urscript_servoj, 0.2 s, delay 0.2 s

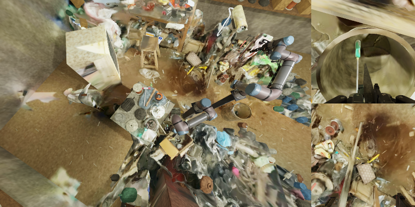R joints 46 -126 110 -94 -71 -41, 371 -361 427, 47 0 -88, -1 100 -1, 88. L joints 188 -9 113 -203 -105 63, -125 750 -383, 25 17 -95, -57 82 0, 19. Camera -179 987 1449, 27 -9 -96, -30 -95 0
servoj([0.7997, -2.2070, 1.9151, -1.6353, -1.2455, -0.7092]) # right
rq_move(0) # right
servoj([3.2758, -0.1516, 1.9726, -3.5358, -1.8410, 1.0942]) # left
rq_move(200) # left

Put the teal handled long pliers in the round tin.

servoj([3.2720, 0.0697, 1.7106, -3.5006, -1.8399, 1.0804]) # left
rq_move(111) # left
